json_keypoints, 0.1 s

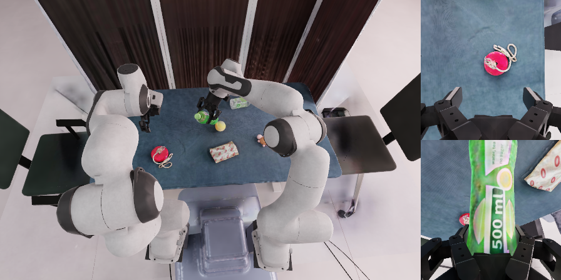R 534 115 199, -43 42 -80, -65 -76 -5, 59. L 416 354 305, 0 0 -100, -100 1 0, 85. Camera -145 37 1162, 49 3 -87, 6 -100 0
{"right": {"points": [586.0, 65.2, 295.0, 559.4, 145.4, 201.1, 508.2, 85.0, 197.4]}, "left": {"points": [416.5, 353.1, 424.5, 363.5, 353.9, 304.7, 468.5, 353.2, 304.3]}}

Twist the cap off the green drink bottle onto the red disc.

{"right": {"points": [590.6, 38.7, 270.3, 557.0, 129.1, 196.2, 525.3, 105.8, 192.7]}, "left": {"points": [441.4, 309.4, 419.8, 388.2, 309.9, 300.2, 493.2, 308.9, 299.5]}}
